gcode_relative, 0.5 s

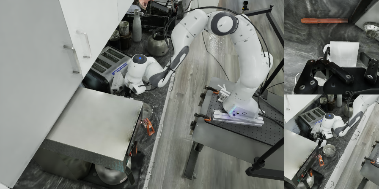R 625 324 31, 23 15 -96, 35 -94 -7, 88. Camera 229 953 989, 26 -59 -77, -91 -42 1

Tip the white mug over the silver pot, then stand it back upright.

G91 G1 X0.0 Y0.0 Z-0.5 A-0.1 B0.2 C0.1 S83.5
